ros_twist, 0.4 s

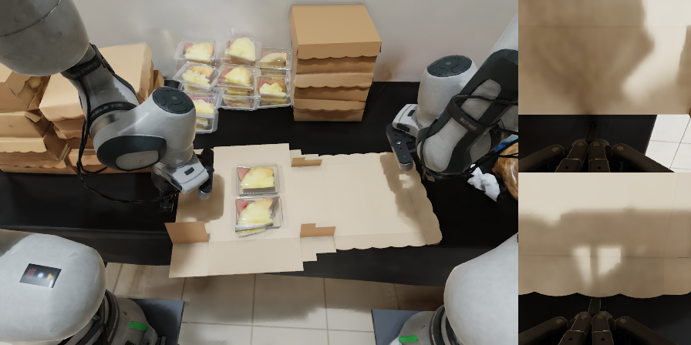R 409 -397 24, 1 -26 -97, 100 9 -2, 0. L 308 268 19, -3 27 -96, -100 -9 0, 0. Camera -101 -5 724, 59 5 -81, 5 -100 -3

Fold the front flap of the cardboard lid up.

right_twist: {linear: {x: 0.000, y: 0.000, z: 0.000}, angular: {x: 0.00, y: 0.00, z: 0.00}}
right_gripper: {position: 0.000}
left_twist: {linear: {x: -0.001, y: 0.001, z: 0.002}, angular: {x: 0.01, y: 0.00, z: 0.00}}
left_gripper: {position: 0.000}
